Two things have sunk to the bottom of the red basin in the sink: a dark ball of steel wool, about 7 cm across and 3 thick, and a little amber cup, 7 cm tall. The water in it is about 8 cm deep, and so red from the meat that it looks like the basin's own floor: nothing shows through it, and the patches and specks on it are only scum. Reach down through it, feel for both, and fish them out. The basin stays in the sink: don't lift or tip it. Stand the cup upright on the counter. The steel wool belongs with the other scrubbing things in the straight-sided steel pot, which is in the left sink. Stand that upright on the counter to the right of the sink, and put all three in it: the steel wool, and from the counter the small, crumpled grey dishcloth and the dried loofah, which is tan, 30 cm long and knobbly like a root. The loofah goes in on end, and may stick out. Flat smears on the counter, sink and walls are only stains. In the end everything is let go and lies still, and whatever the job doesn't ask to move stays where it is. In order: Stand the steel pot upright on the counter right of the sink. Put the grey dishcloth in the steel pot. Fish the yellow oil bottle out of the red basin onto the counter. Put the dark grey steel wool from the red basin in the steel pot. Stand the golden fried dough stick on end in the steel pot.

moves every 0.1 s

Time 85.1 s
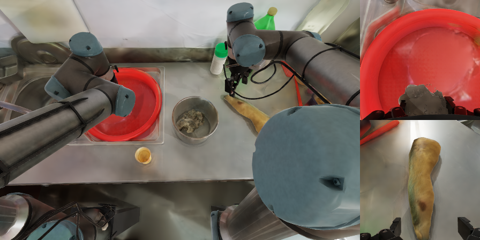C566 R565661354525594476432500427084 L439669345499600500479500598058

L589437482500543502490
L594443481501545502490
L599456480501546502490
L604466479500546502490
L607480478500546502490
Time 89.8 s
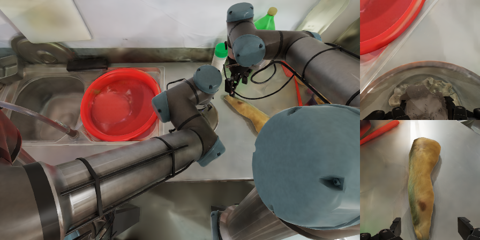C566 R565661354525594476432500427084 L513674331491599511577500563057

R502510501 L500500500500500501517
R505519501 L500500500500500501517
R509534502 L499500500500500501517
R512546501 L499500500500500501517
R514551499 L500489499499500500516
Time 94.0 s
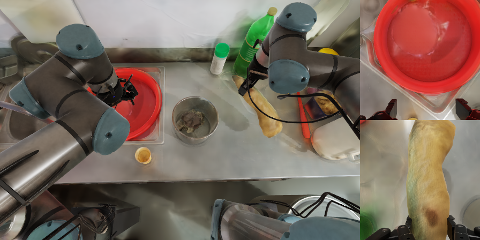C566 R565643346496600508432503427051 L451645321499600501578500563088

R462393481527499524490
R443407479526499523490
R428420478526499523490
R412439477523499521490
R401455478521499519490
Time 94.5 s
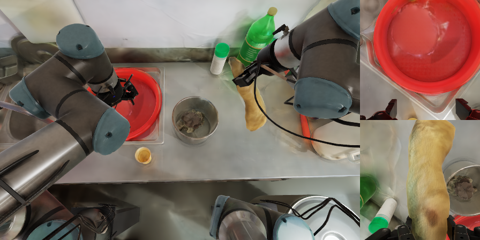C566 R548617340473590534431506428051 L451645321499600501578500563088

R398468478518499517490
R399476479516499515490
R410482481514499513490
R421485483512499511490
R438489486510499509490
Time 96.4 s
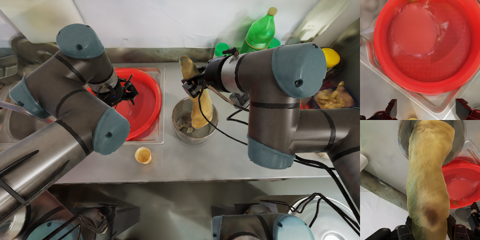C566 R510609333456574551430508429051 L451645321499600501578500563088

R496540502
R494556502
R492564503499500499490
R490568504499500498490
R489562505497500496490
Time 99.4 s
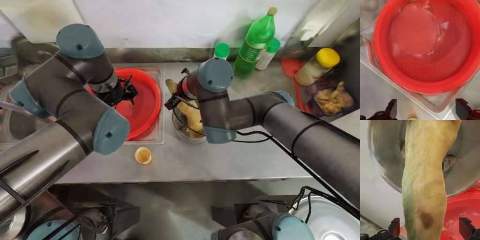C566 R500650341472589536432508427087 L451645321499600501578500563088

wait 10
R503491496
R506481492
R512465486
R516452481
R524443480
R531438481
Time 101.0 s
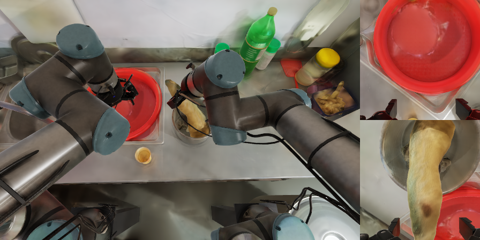C566 R503639338472589536432508427087 L451645321499600501578500563088

R543437486
R554436491
R555442495
R554448497
R544459498
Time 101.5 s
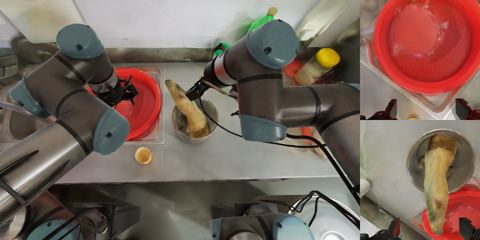C566 R517623335472589536432508427087 L451645321499600501578500563088

R535468499
R523479499
R514487499
R508493499
R504497500
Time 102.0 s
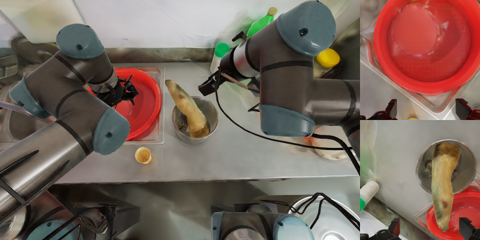C566 R525615335472589536432508427087 L451645321499600501578500563088

R502499500
hold
hold
hold
hold
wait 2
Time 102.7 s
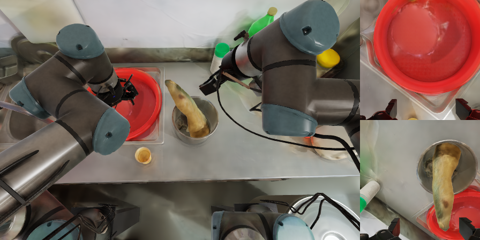C566 R526614335472589536432508427087 L451645321499600501578500563088

hold
hold
hold
hold
hold
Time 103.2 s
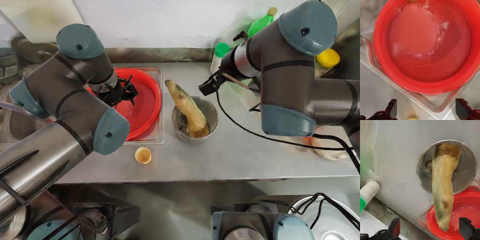C566 R525615335472589536432508427087 L451645321499600501578500563088

hold
hold
hold
hold
hold
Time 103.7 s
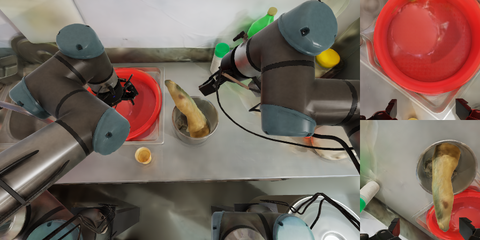C566 R525615335472589536432508427087 L451645321499600501578500563088

hold
hold
hold
hold
hold
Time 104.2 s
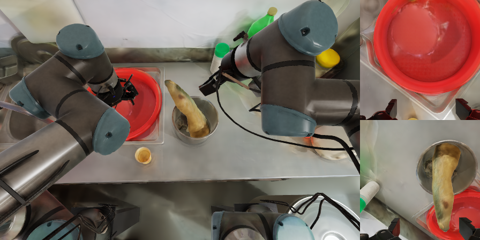C566 R525615335472589536432508427087 L451645321499600501578500563088

done
